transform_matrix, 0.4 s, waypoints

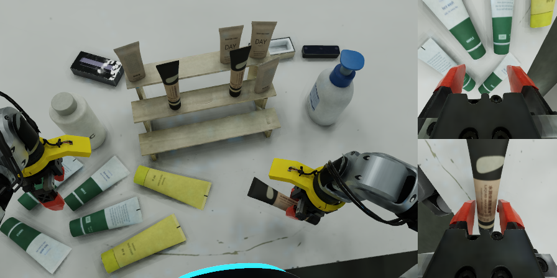R 191 -144 68, 0 26 -96, 88 -46 -13, 28. L 263 261 91, -25 -4 -97, -95 -19 25, 56. Camera 83 20 639, 41 -5 -91, -12 -99 0
right matrix: 0.481 0.877 -0.005 0.191 0.846 -0.463 0.265 -0.144 0.230 -0.131 -0.964 0.068; gripper: 0.028
left matrix: 0.190 -0.950 -0.247 0.263 -0.982 -0.186 -0.040 0.261 -0.008 0.251 -0.968 0.091; gripper: 0.056

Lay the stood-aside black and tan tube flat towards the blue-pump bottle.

right matrix: 0.490 0.842 -0.224 0.166 0.872 -0.474 0.124 -0.168 -0.002 -0.256 -0.967 0.032; gripper: 0.017
left matrix: 0.187 -0.950 -0.250 0.264 -0.982 -0.181 -0.047 0.260 0.000 0.254 -0.967 0.091; gripper: 0.055
